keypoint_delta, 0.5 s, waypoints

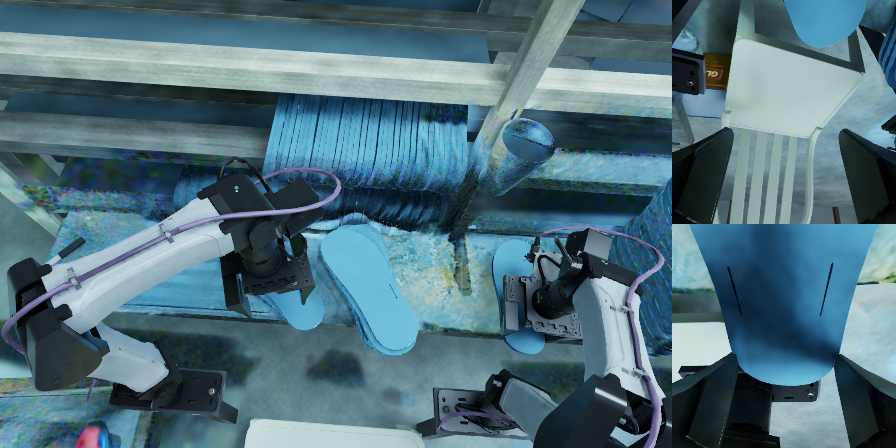R 387 772 210, 1 99 12, 99 1 -14, 78. L -87 668 228, 3 100 -1, 97 -2 25, 87. Camera 858, 2 87 50, 100 -3 0

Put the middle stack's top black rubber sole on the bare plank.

R528554517542499505462497516 L578485483499502509501499476
